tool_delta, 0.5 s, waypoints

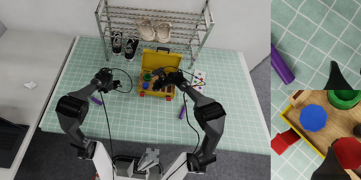R 161 824 511, -26 91 32, 82 3 58, 41. L -138 839 489, -2 97 24, 90 -9 43, 37. Camera 910, 2 87 50, 100 -3 0

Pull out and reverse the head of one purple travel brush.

R502499495500501500459 L520432508509489471499
